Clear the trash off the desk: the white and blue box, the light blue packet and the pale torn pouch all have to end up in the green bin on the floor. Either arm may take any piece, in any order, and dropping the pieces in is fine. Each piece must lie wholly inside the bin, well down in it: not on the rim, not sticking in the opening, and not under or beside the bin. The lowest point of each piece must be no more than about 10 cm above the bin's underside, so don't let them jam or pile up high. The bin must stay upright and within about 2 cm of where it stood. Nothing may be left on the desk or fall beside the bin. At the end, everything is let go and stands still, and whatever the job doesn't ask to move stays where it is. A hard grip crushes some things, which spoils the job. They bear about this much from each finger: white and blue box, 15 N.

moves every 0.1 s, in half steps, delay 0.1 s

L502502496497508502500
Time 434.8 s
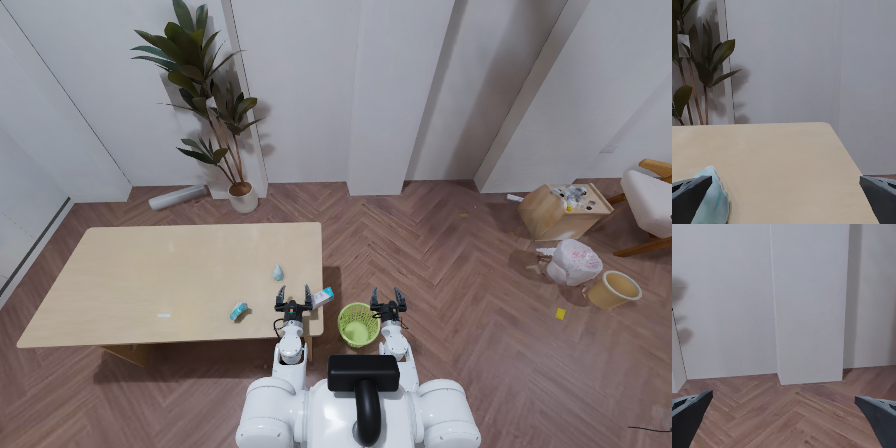C551 R562782393498512599600506501085e567759251 L466775389496510599600501504085e469757246

L506504494493516504500
L504506488486528508500
L508508483481536511500
L505508481481542514500
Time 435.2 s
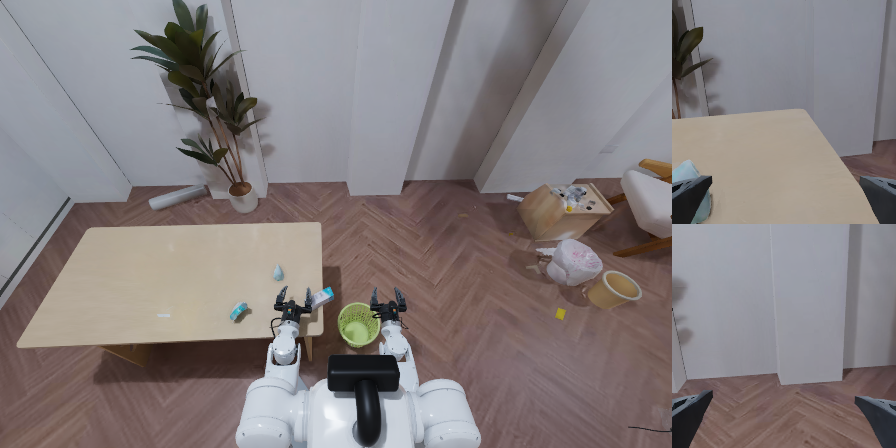C551 R562782393498512599600506501085e567759251 L468777387511518598599504488085e462756246

L509508480478544514500
L505508481477546516500
L510506482479546515500
L506508482478546514500
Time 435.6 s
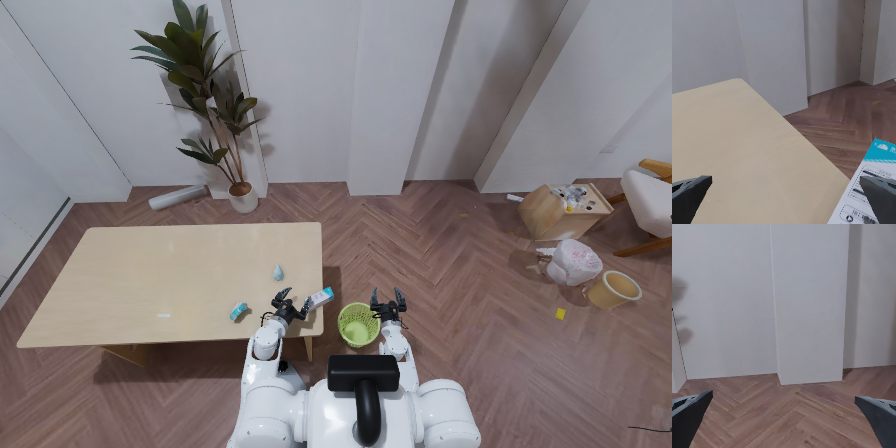C551 R562782393498512599600506501085e567759251 L471779383539535585589508455085e444753249

L507510481478546514500
L506510482479546515500
L510512482478546514500
L508510486480542513500
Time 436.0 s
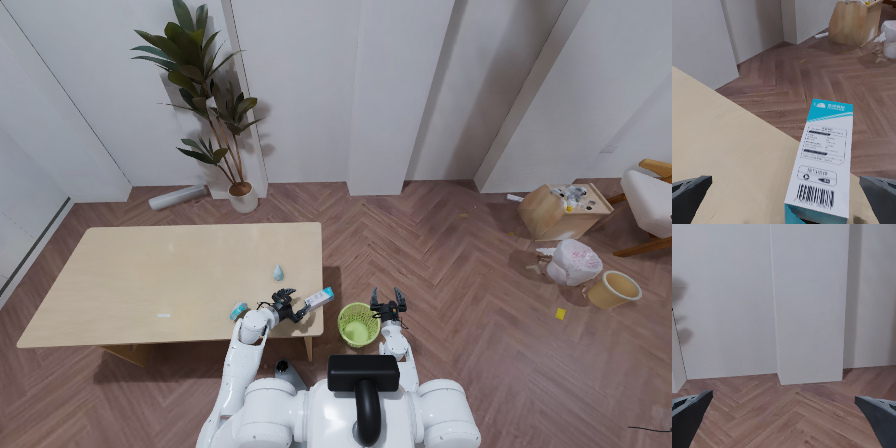C551 R562782393498512599600506501085e567759251 L474782378560552560568506427085e428747260

L504508488481536511500
L502506492488526507500
L501504497493518507500
L500504500496508505500
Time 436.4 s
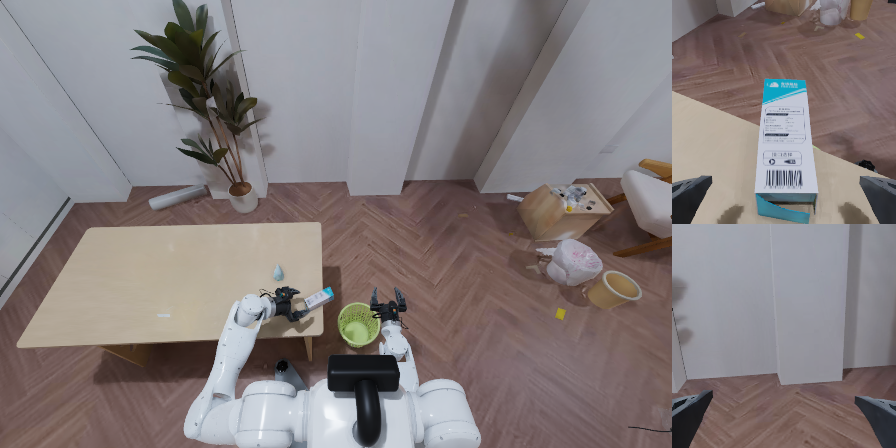C551 R562782393498512599600506501085e567759251 L475783375568562539549500413085e420741271

hold
hold
hold
L513516511500496500500
L528530523500494500500
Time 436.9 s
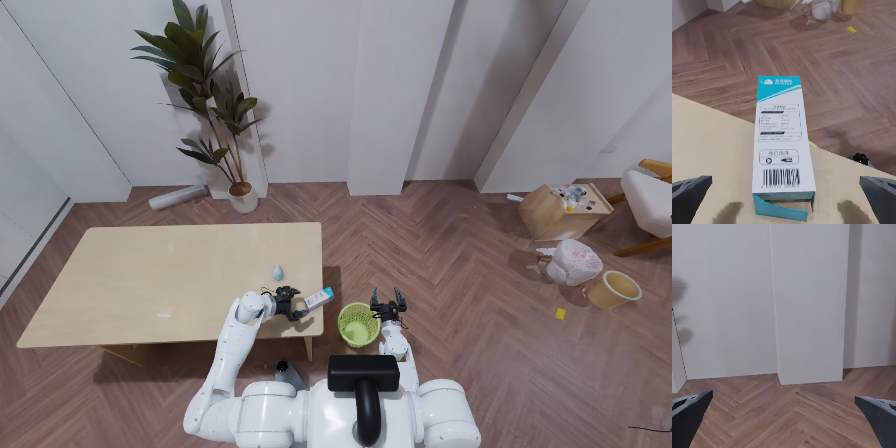C551 R562782393498512599600506501085e567759251 L475783375569563536547500412085e420741274

L546540526499496498495
L546540528499496498495
L540534523499496498495
L532526518500498500494
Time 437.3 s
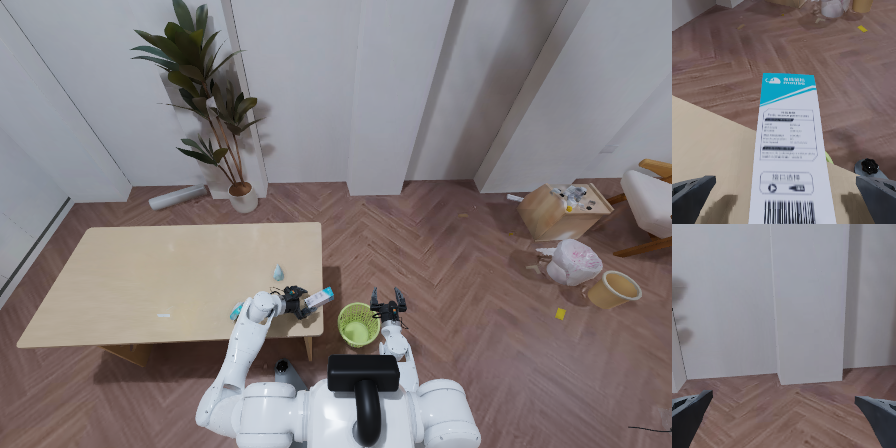C551 R562782393498512599600506501085e567759251 L483791380567563539551500414081e426745278

L528522516500500500494
L524518513500500500494
L518514510502500499494
L514510508502500499494
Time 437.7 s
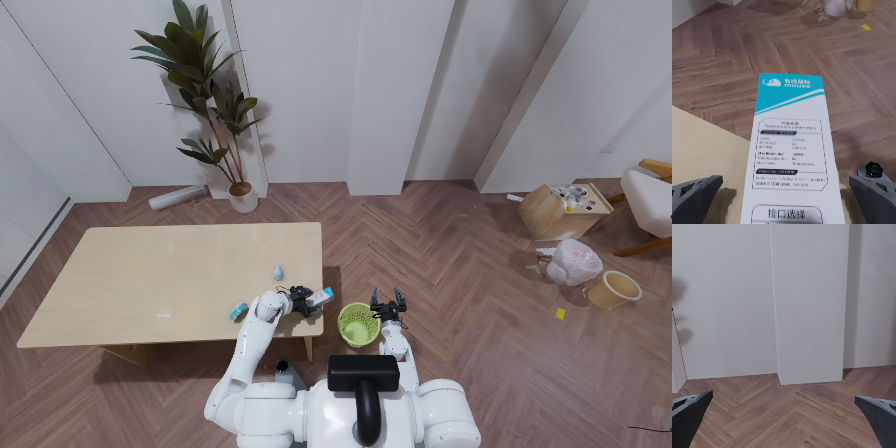C551 R562782393498512599600506501085e567759251 L488796383566563540551500414073e429748281

L510508505499500498495
L510506505499500498494
L511508507500500500494
L513510506500500500494
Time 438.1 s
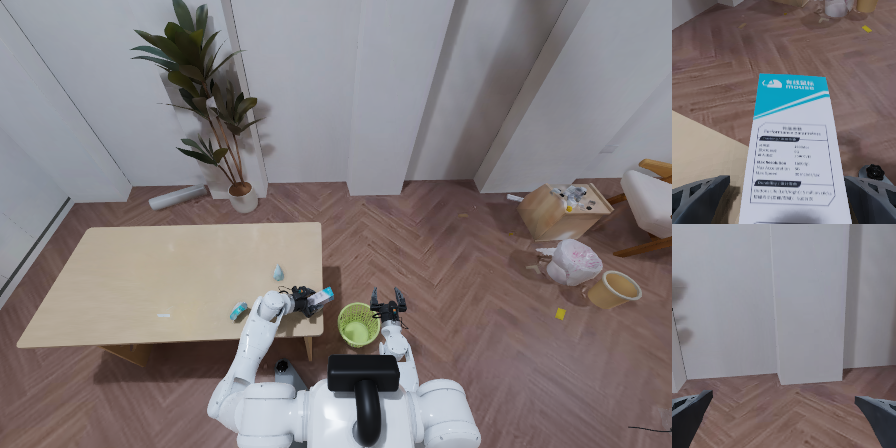C551 R562782393498512599600506501085e567759251 L489798385566563540552500414066e431748282

L513508506500500500495
L509504504500500500494
L506500501502500499494
L503500501502500499494
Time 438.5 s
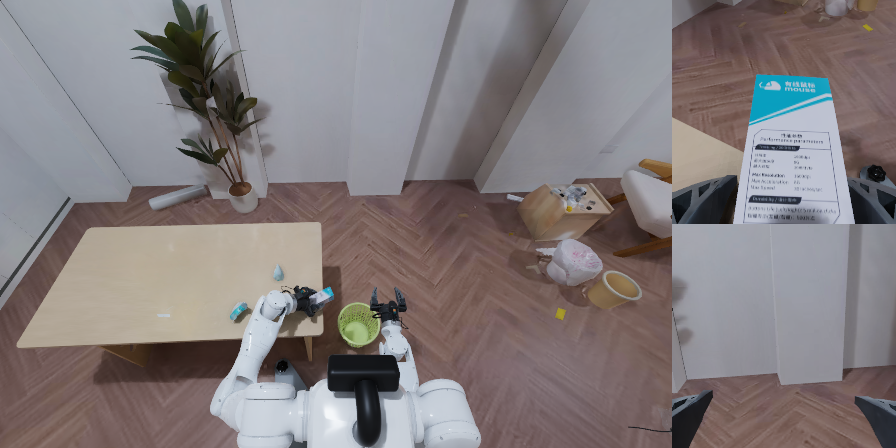C551 R562782393498512599600506501085e567759251 L491799386566563540552500414058e432749283

L502500499500500500494
L500500500499500498494
L500500500499500498494
L501498502500500500494
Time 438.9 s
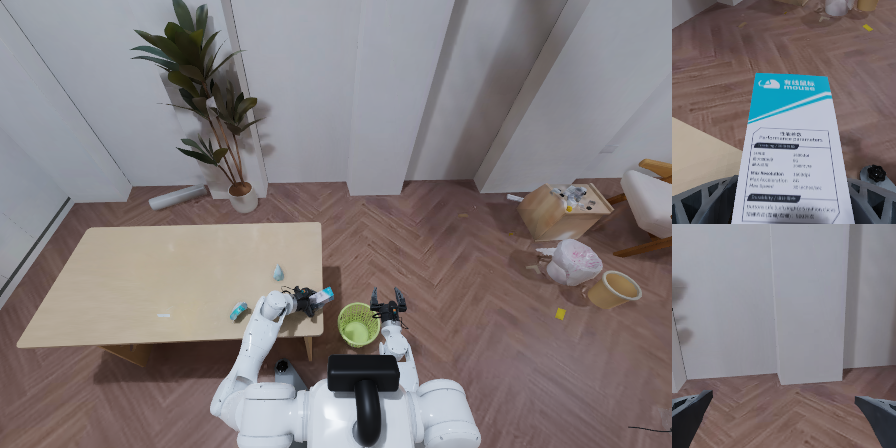C551 R562782393498512599600506501085e567759251 L491799385566563540552500414050e432749283

L503498501500500500494
L503498501500500500494
L500500500500500500495
L500500500500500500495
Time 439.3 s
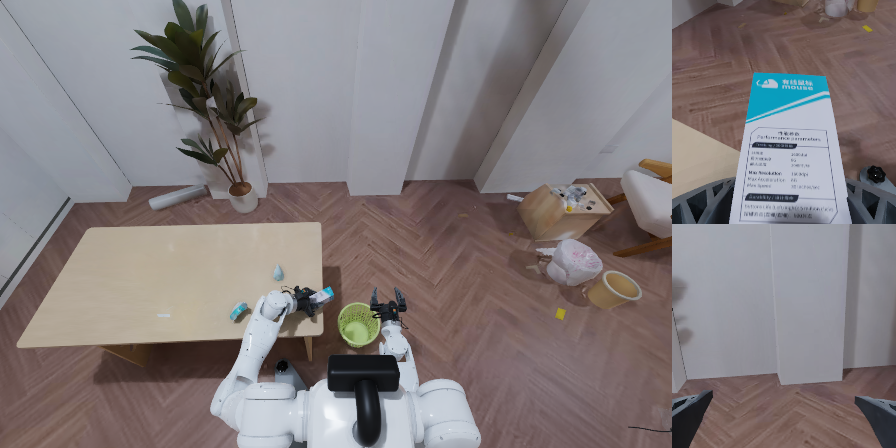C551 R562782393498512599600506501085e567759251 L491799385567563540552500414047e432749283

L500500500500500500507
hold
hold
hold
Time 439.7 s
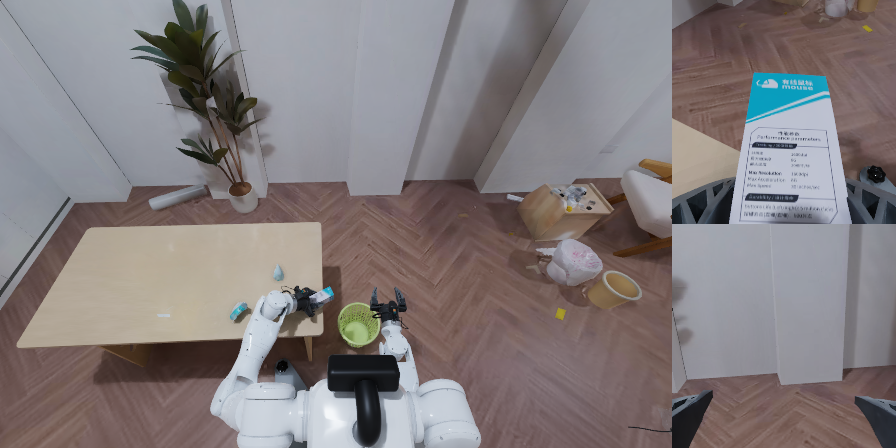C551 R562782393498512599600506501085e567759251 L491799385567563540552500414047e433749283

R514500496 L506480501
R528500492 L512462504502498499500
R553500484 L541442517505496497500
R569500479 L565436526504492495500
R585500474 L598444534505492492500
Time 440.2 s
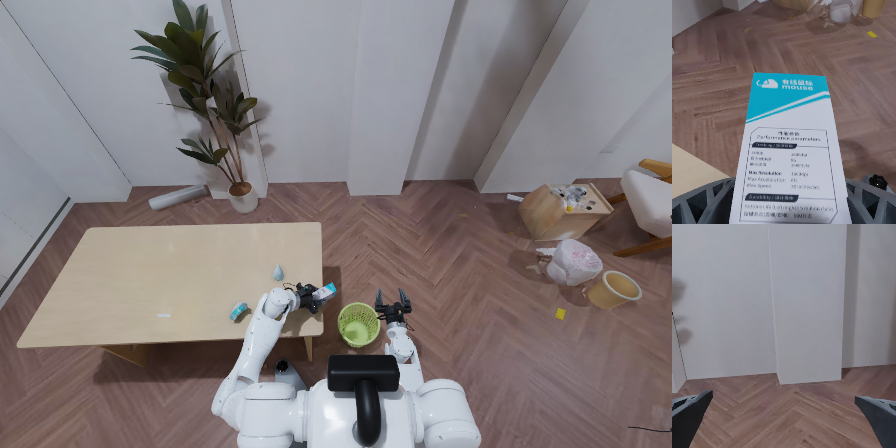C551 R569782391498512599600507502085e570758249 L496791388566562542554500416047e435750284

R588500472 L613462539506492491500
R583500475 L623480540506492491500
R574500478 L622490542505490492500
R552500485 L621500541505490492500
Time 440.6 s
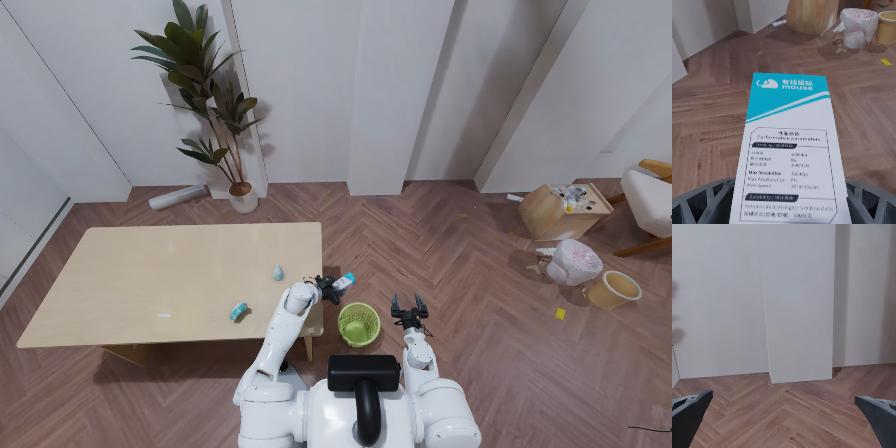C551 R584782386498512599600507502085e577756245 L518785396566557550560501420047e448754290

R537500487 L621504541505492492500
R517502494 L610510534503492493500
R508502498 L597510532504492495500
L569510521502496496500
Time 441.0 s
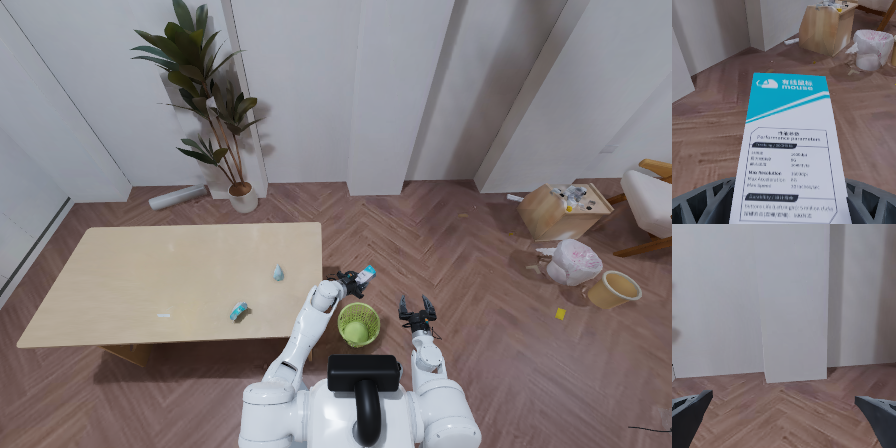C551 R591782384498512599600506501085e580756244 L541785404564551557566501425047e465755296

L548508513501498497500
L520506509
L508504502
hold
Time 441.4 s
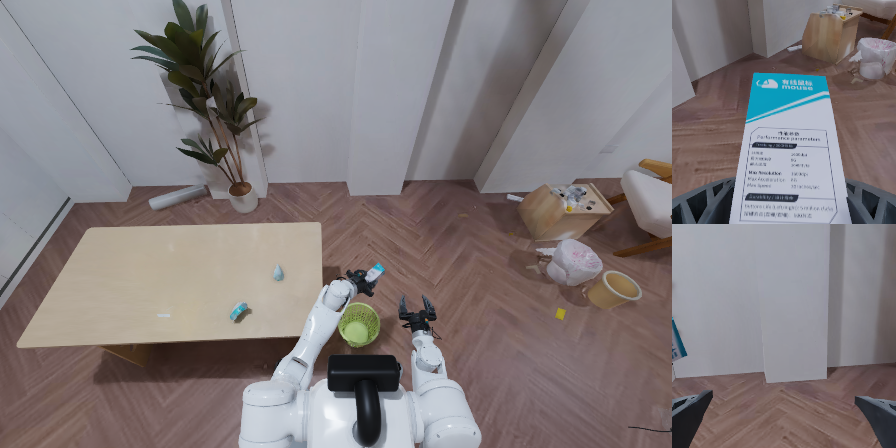C551 R591782384498512599600506501085e580756244 L549786407564550558567500426047e473754299

hold
hold
L500500500500500500530
L500500500500500500530
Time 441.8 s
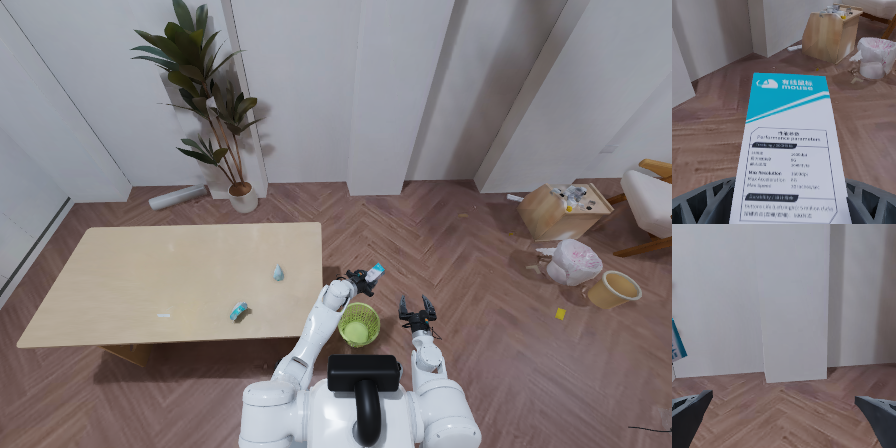C551 R591782384498512599600506501085e580756244 L549786407564550558567500426052e473754299

L500500500500500500520
hold
hold
hold
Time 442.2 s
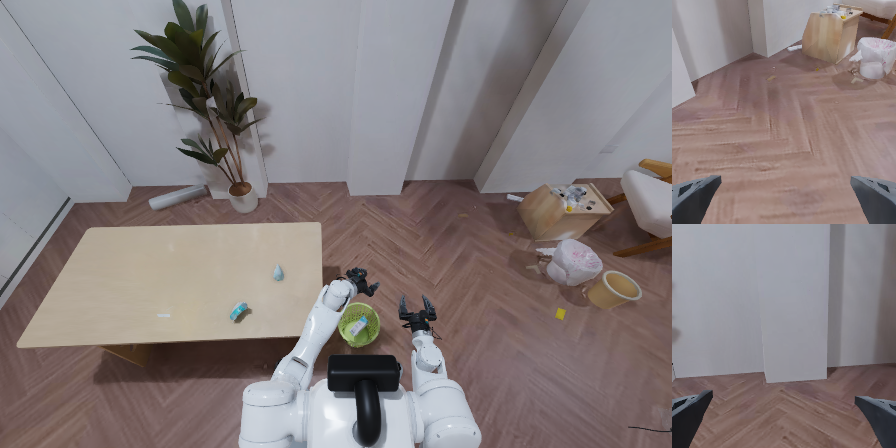C551 R591782384498512599600506501085e580756244 L549786407564550558567500426076e473754299

hold
L477500497500494500509
L455500495500488500509
L411504489498480501506
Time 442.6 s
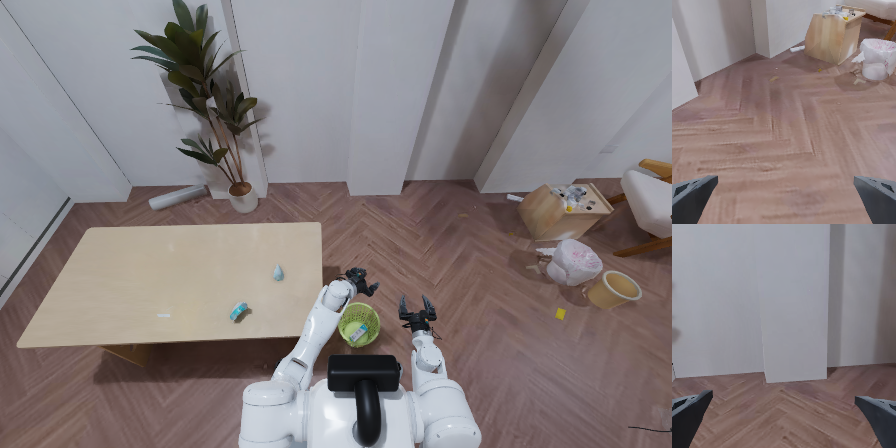C551 R591782384498512599600506501085e580756244 L547786407563550560569500428081e472755296

L384504487498474501500
L363504483498468501500
L359504481497468499500
L354504479497468499500
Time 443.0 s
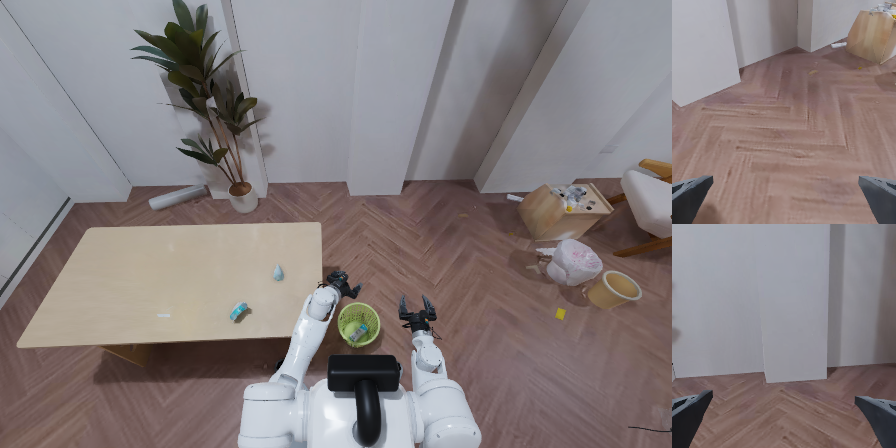C551 R591782384498512599600506501085e580756244 L524786405550551570581500442084e465759285

L352502480498466501500
L354502479498466501500
L354502479497466499500
L352504480497466499500
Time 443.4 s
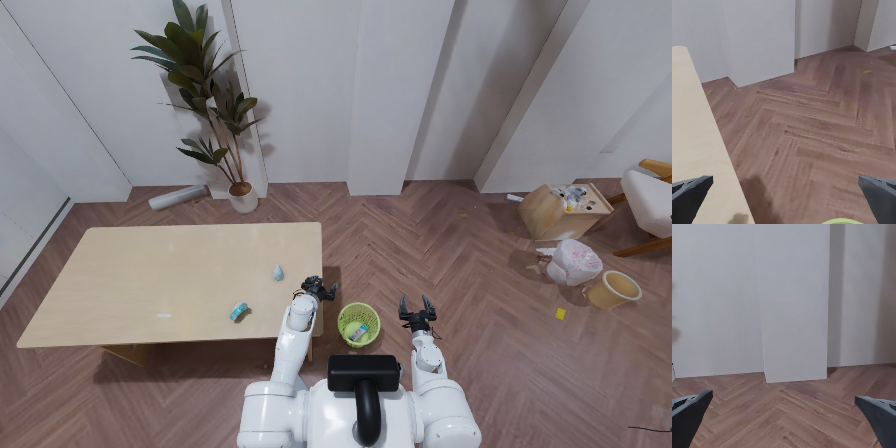C551 R591782384498512599600506501085e580756244 L494786401532551579593500463084e460760273

L352504480498466501500
L352504480498466501500
L354502479498466501500
L369502482498470501500
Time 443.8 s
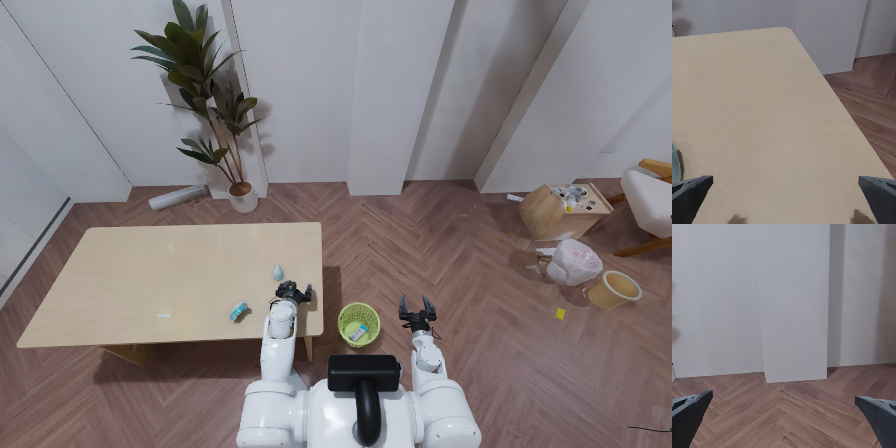C551 R591782384498512599600506501085e580756244 L465787398512552584599500486084e459760265

L385502484498474501500
L416502488500482500500
L441502492500486500500
L471502494497494499500
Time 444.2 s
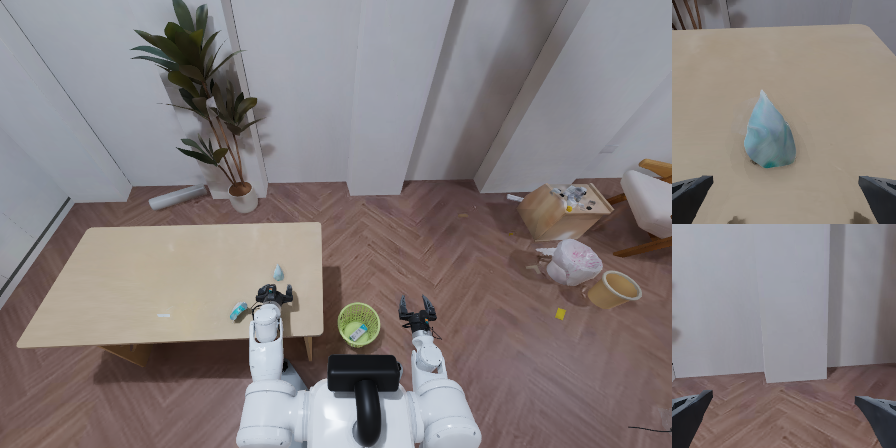C551 R591782384498512599600506501085e580756244 L445787395498553585600500502084e458760263

L491502496
hold
hold
hold
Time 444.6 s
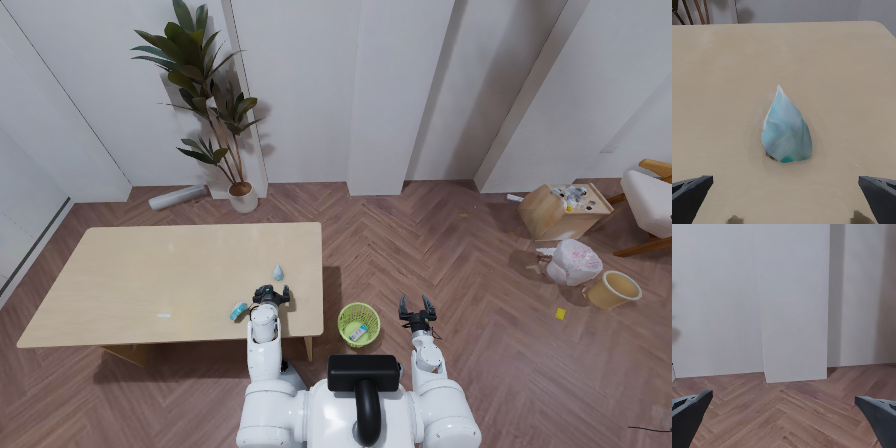C551 R591782384498512599600506501085e580756244 L442787395497554584600500503084e458760264

L496512521
L496526543502504499500
L498534558
L496536559
L499532552500502500500
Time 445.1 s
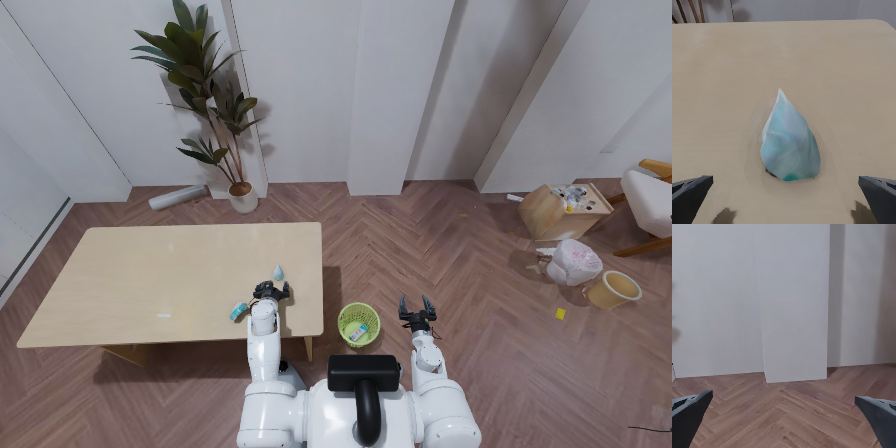C551 R591782384498512599600506501085e580756244 L441792403499553585600499502084e456759270

L498526543501502502494
L499522533498502501494
L502518527498502501487
L502514522500500500490
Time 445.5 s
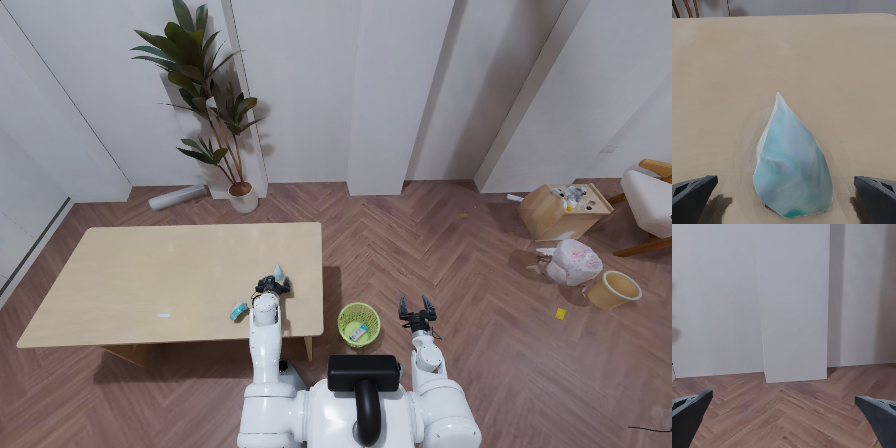C551 R591782384498512599600506501085e580756244 L441797411499553585600500501078e455759278

L502512518500500500494
L502508511
L504506510500500500494
L503508512500500500494
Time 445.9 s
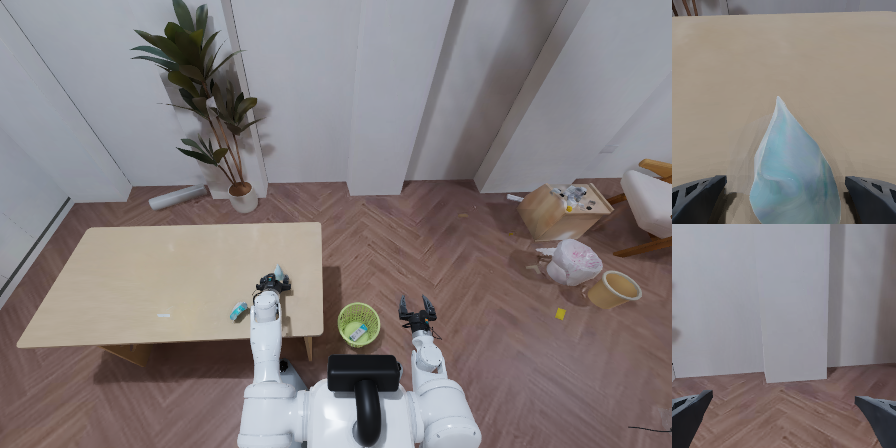C551 R591782384498512599600506501085e580756244 L441799414499553585600500501069e455758282

L502508515500500500493
L504510514
L504506510
L504504502500502500487
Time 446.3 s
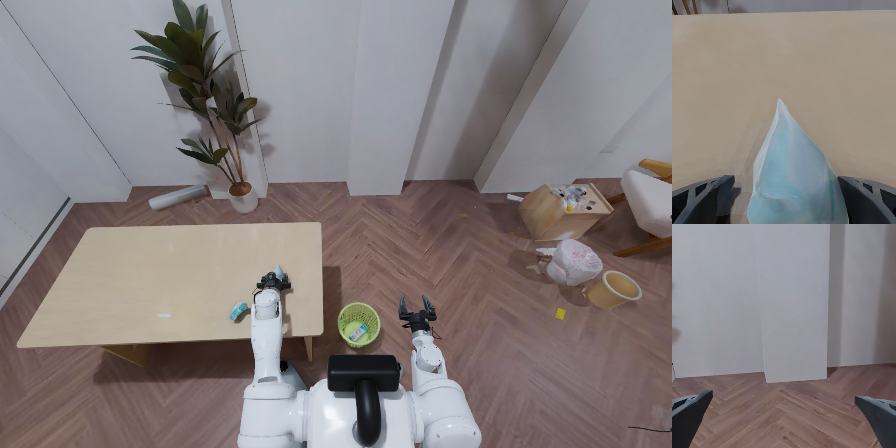C551 R591782384498512599600506501085e580756244 L441800417499553585600500501062e455758284

L503502501500502500494
L502502499500500500487
L502502499498500501487
L503500501500500500487
